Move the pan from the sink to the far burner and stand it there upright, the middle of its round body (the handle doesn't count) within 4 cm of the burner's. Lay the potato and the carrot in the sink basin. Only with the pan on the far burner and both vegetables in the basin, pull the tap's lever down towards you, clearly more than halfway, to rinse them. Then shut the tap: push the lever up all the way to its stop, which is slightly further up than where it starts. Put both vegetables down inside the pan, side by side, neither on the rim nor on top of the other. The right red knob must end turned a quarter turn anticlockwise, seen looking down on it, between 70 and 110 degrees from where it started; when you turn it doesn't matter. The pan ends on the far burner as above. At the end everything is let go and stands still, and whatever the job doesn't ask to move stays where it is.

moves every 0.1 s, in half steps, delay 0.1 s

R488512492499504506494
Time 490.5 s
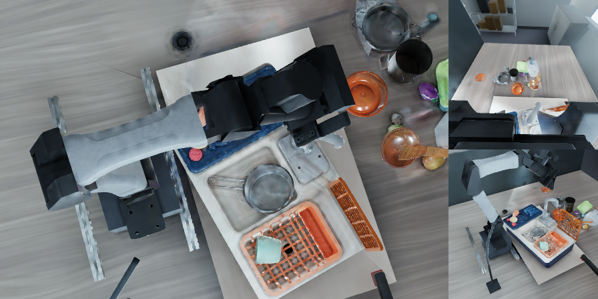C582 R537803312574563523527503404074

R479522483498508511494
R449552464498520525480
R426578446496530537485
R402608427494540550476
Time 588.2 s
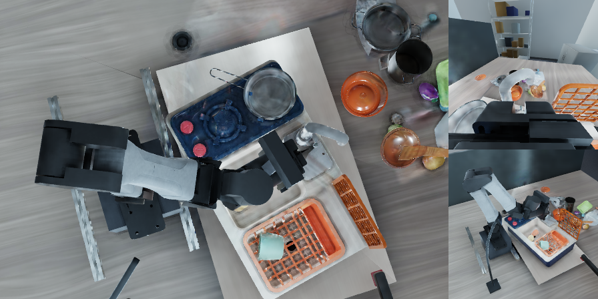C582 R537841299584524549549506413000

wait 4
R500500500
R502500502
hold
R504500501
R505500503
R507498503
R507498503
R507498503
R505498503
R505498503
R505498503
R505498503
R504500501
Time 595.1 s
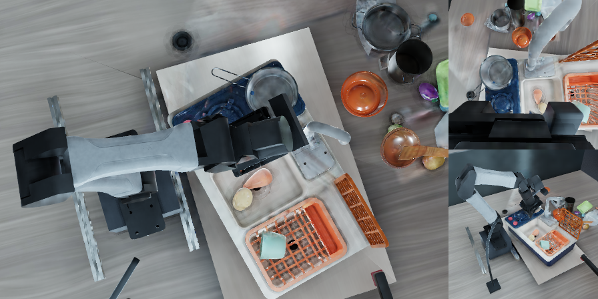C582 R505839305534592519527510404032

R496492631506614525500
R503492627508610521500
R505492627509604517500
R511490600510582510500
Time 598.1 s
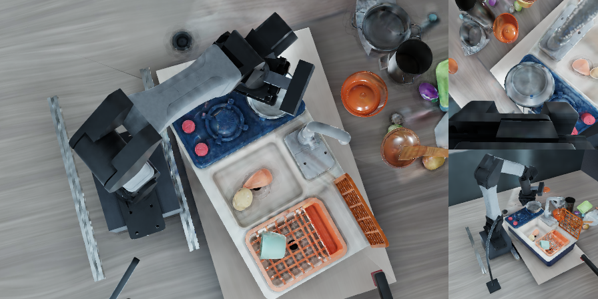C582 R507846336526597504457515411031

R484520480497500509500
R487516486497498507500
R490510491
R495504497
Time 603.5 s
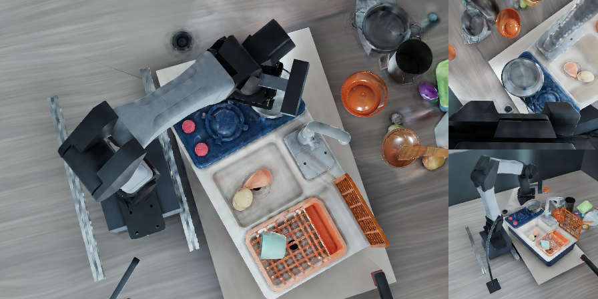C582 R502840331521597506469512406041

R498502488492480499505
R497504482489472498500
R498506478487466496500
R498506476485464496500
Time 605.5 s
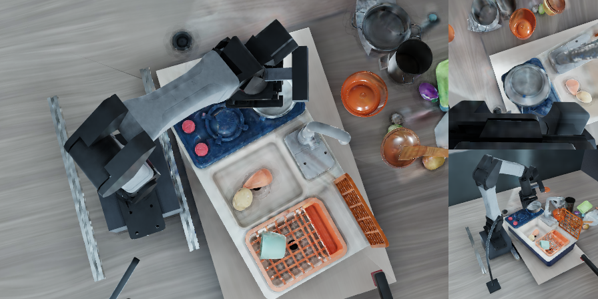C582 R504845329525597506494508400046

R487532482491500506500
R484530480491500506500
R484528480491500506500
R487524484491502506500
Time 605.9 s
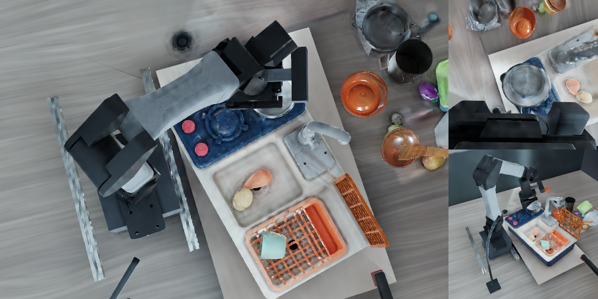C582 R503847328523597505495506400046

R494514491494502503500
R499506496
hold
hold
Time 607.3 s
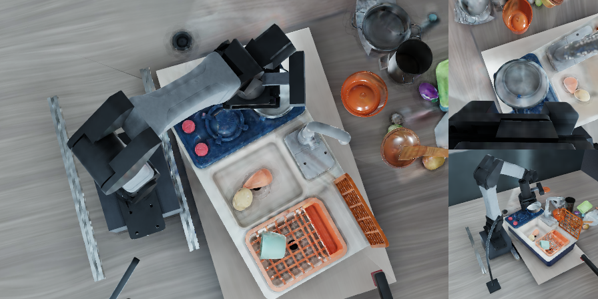C582 R503849327522597502494503400024

hold
R500498502500500500495
hold
hold
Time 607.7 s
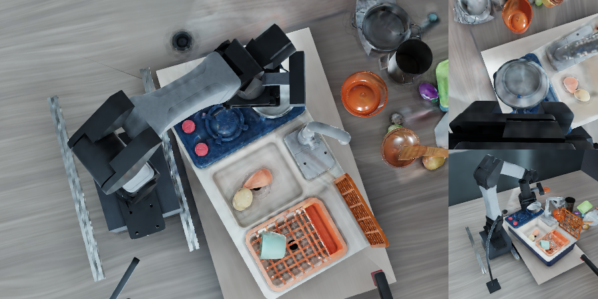C582 R503849326522598502494503400022

hold
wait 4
R502498500502500500495
R502498500502500500495
R500498502500500500495
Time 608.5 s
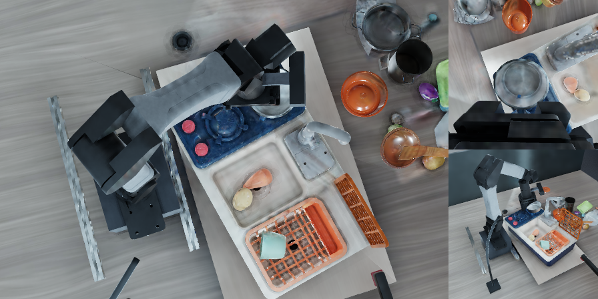C582 R503849326522598502494503400018

hold
hold
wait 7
R502496502
R502494502
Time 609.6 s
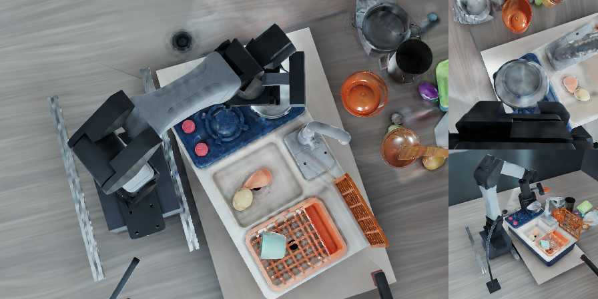C582 R503849326522598501494503400018

R502486502
R504478501
R505474505502504500500
R506472509504508499500
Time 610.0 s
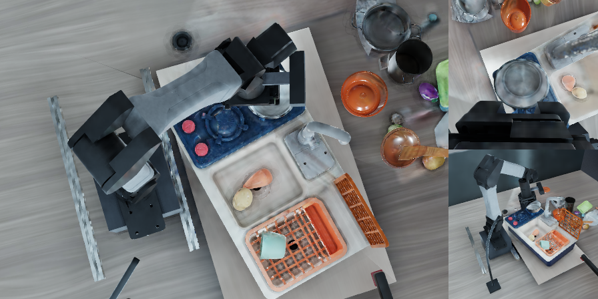C582 R502847326520598500494501400018

R507480515504516501500
R505486519505522503500
R504494524503528506500
R502498524503532508500
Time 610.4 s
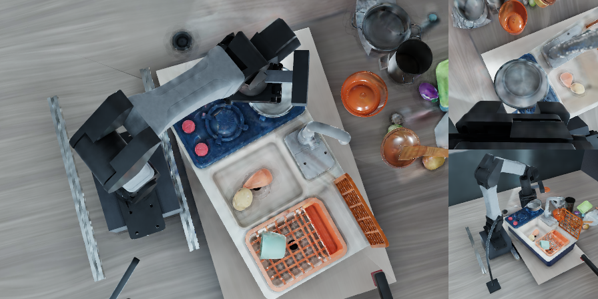C582 R503845328519598499486502401018

R502500526504536510500
R500500526504536510500
R499498529504536510500
R499498529504534510500
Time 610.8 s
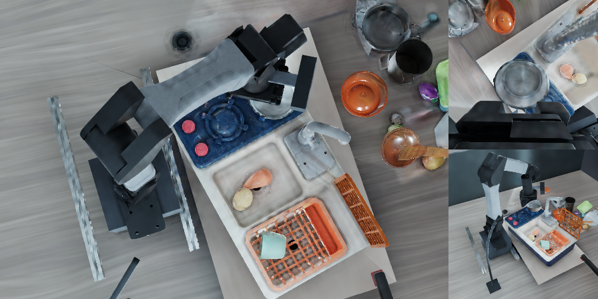C582 R504845330513599494467498406018

R498498527505528507500
R498498527505526507500
R496498527505526507500
R496498525505520507500
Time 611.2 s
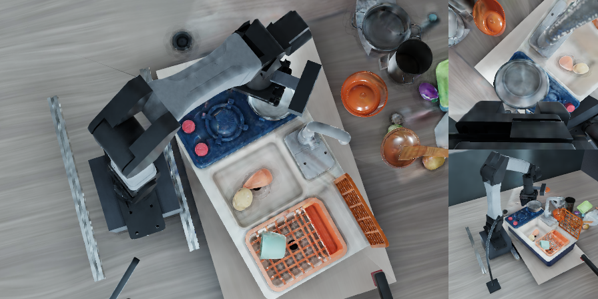C582 R505845333509599492453497412018

R495498521505516505500
R495498517505510503500
R494498515505504503500
R494498513
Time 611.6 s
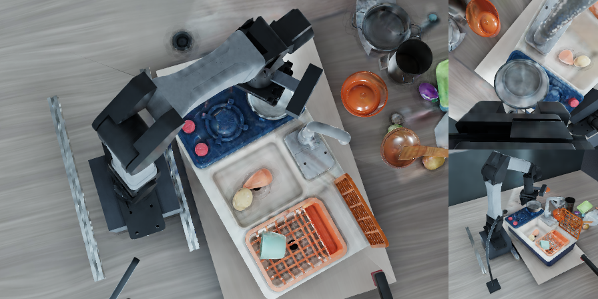C582 R505845334507599492447497415018

R494498511
R493498509
R495498509
R497498507
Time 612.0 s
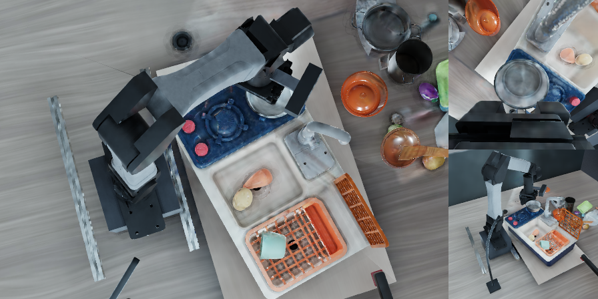C582 R504845335506600493447497415018

hold
hold
hold
hold
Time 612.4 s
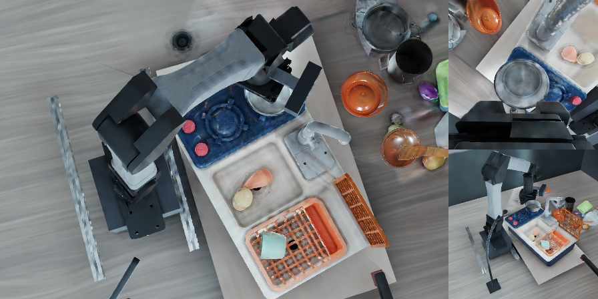C582 R504845336506600494448498415018

R500502498
R498502498
R495504497
R493506495
R491508493500498500500
R488510492
R488512492
R486512490
R486510490
R486510490
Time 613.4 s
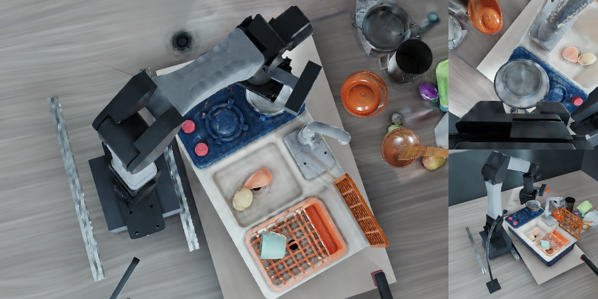C582 R504845336506600495448499415018

R488510490
R490506491
R495500495
R495498497
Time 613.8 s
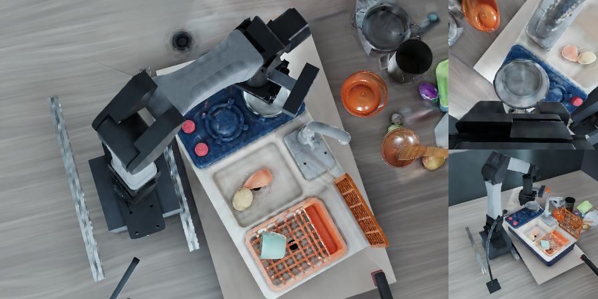C582 R503846335505600494448498415018

hold
hold
hold
R500498500
R502500500
R502502502
hold
R503502504
R503502504
R503502504
R503502504
R503502504
R502502502
R504502501
R502502502
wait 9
R502502502
hold
R504502501
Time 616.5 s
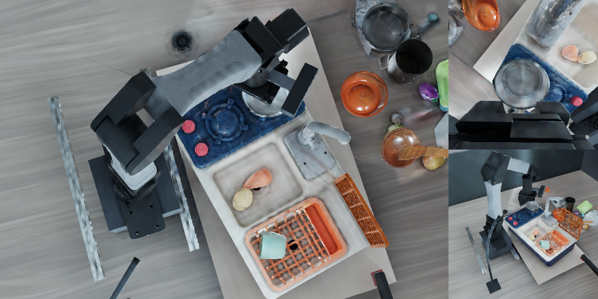C582 R503847335506600494448498415018

R504500501
R504500501
R504500501
R504498501
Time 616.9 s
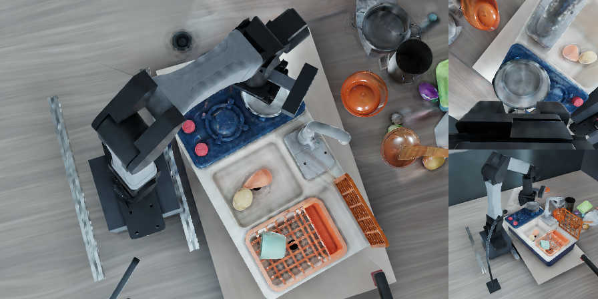C582 R503847336505600494448497415018

R504498501
R504498501
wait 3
R502498500500500498506
R502498500500500498506
hold
hold
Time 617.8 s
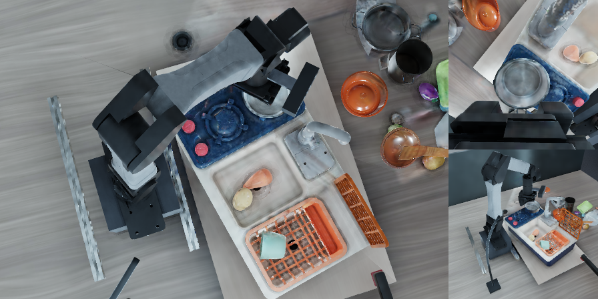C582 R503847336505600494448498415024

hold
hold
R500500500500500500512
R500500500500500500512
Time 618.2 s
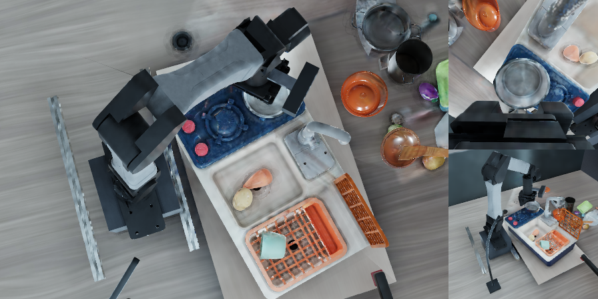C582 R503847336505600494448498415030

R500500500500500500506
hold
hold
hold
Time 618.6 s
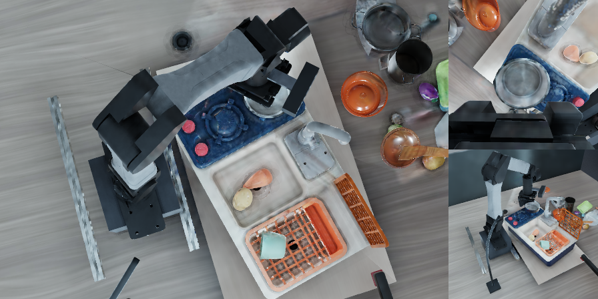C582 R503847336506600494448498414036

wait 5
R500490500
R500482500
R500456500
R498434500
R502430500
R506434499505498493500
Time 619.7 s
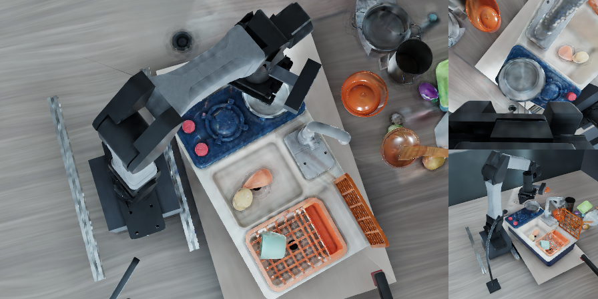C582 R503839336504600493448496415036

R506456475504486487516
R508474452503474483516
R512488407498452474507
R514502368495436468500
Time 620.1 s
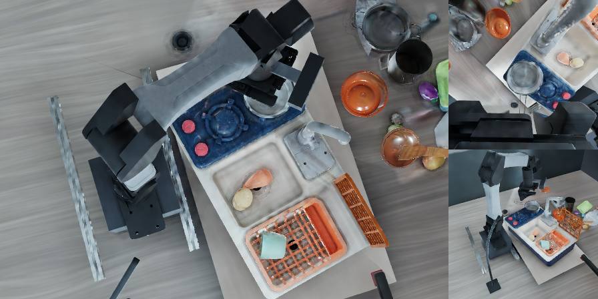C582 R506832333515599500457506410052

R509510340488420466500
R508510332485410462500
R506512333483404462500
R501514340484398464500
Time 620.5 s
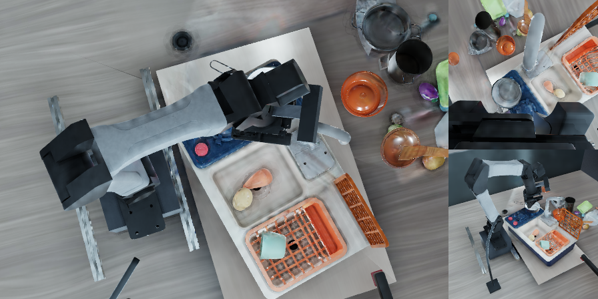C582 R511832307539592506490511401052

R496518371485404472500
R491520402488410476500
R489534449493428485500
R488546480496448490500
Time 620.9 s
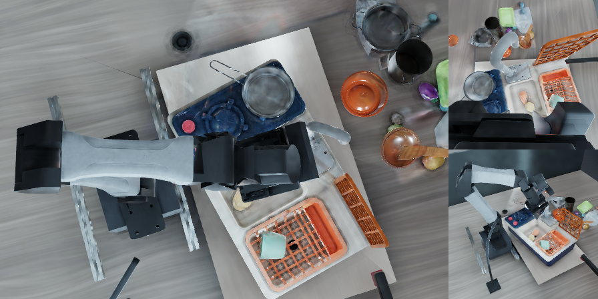C582 R513832287548586514522504403052

R486576502500466498500
R483600505503480504500
R474616504503490508500
R470622503502494512500
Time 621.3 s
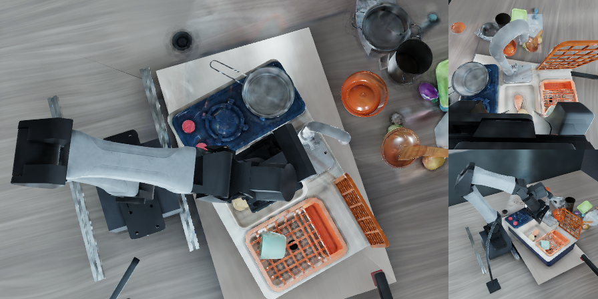C582 R515844285552583521539499408052

R466600504502496514500
R466578504502498514500
R472548503504500510500
R474532502504500510500
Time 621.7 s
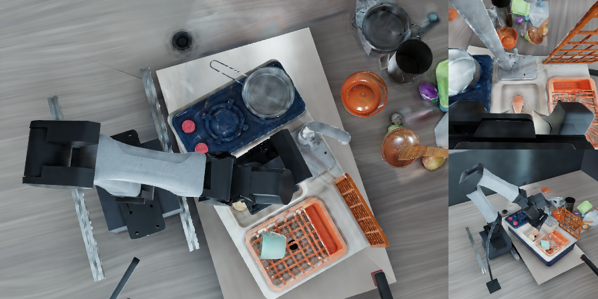C582 R514855285550584522540500408052

R474526502504500510500
R474524502503500508500
R474522502501500508500
R474522502501500508500
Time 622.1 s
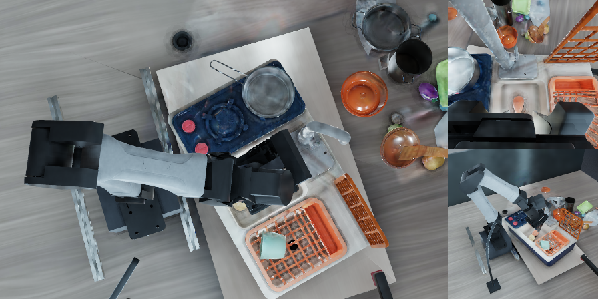C582 R514855285549584522540501408052

R480516501501500506500
R488510502
R494504501
hold
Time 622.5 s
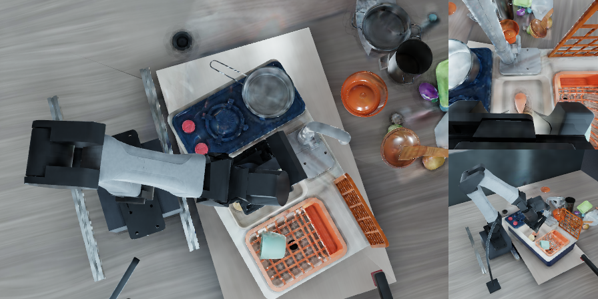C582 R511858286547585523540502408052

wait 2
R505504503
R509510507
R516522511
R517532515
R511534518501504506500
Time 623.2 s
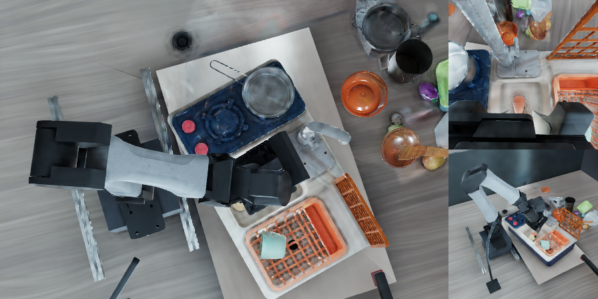C582 R514860286549584523541502409052

R509530515501504506500
R508524511499506504500
R507522507499504504500
R505520507499504504500
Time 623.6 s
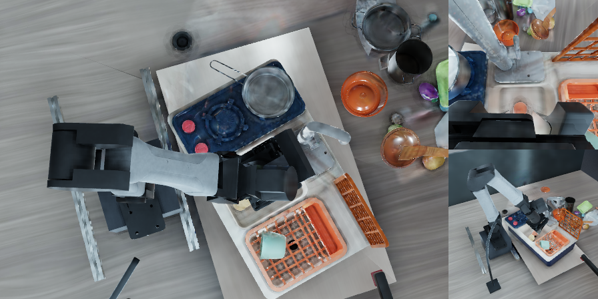C582 R516864288548584524540503409052

R503518506
R503516506
R505518505
R503516506
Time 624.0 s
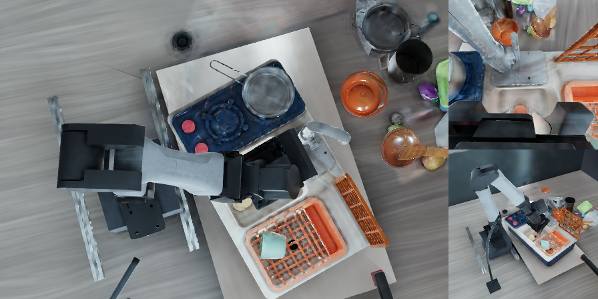C582 R517866289548584524540504408052

R501512504
R498508502496502503495
R500506502496502503495
R500506502496502503493
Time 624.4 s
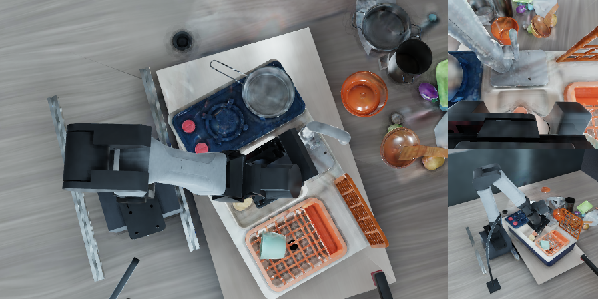C582 R517867289547585524540504408047

R500504502496502503493
R500502500498502500495
R502500500498502500493
R502500500498502500493
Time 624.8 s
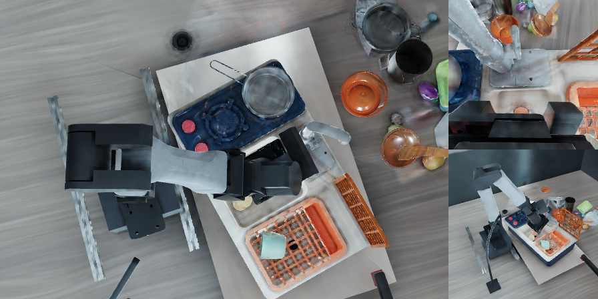C582 R517867289547585523539503408033

R500500500500500500493
R500500500500500500493
R500500500500500500495
R500500500500500500493
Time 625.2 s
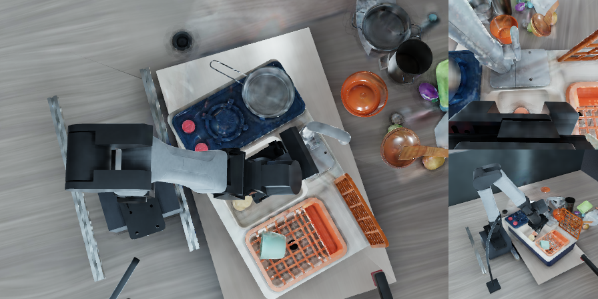C582 R517867289547585523539503408029

R500500500500500500495
R500500500500500500495
R500500500500500500507
hold
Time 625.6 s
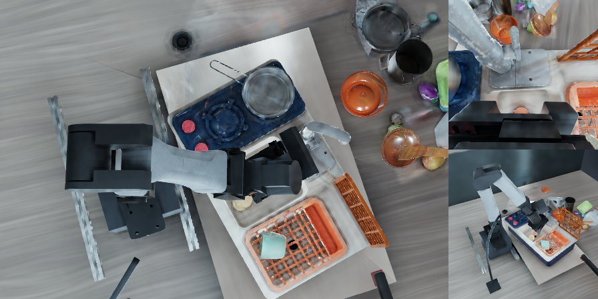C582 R517867289547585523539503408028

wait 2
R500494500
R502490500
R502470502
R502452502
R513422502501500494500
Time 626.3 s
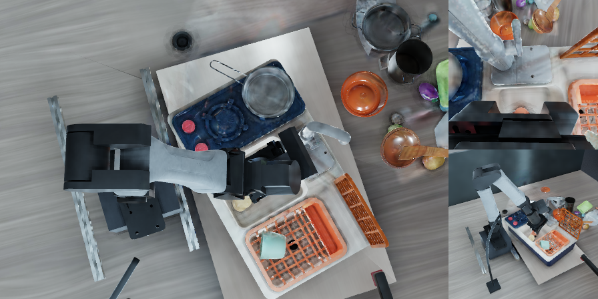C582 R513867289541588523539506408028

R529394503500500486500
R534374506499500482500
R528370509499500482500
R519376527501500484500
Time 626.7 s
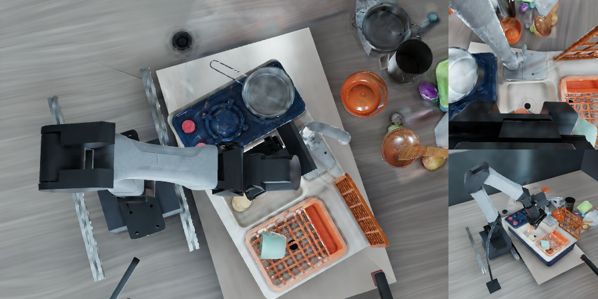C582 R513852290541588523539505408028

R511382541502502486500
R508394570502502487500
R507404590502504487500
R516428603502506489500
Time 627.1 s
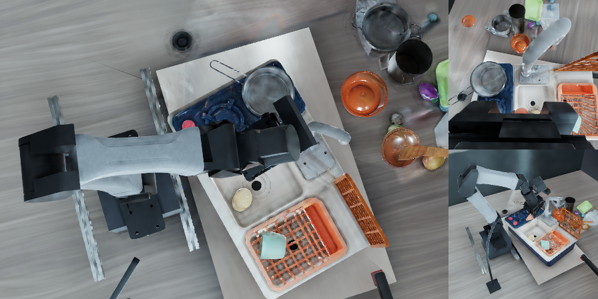C582 R512839299542588524544504410028

R522446604505510491500
R529468600503514495500
R535484598503512495500
R541496584505512495500
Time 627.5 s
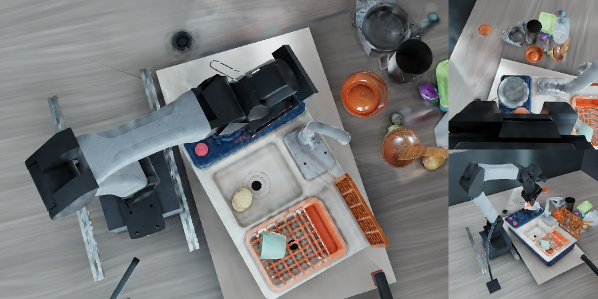C582 R514834319542587525546503411028

R540502570505512495500
R536500543505510495500
R529496528505508493500
R523486514505506493500
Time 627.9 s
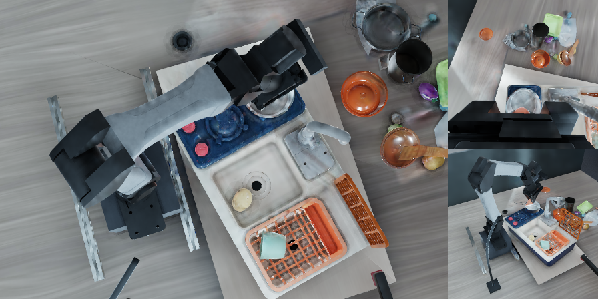C582 R517838327542587524544504410028

R516482511503502493500
R514482510503502495500
R514482510503500495500
R514482510505500495500
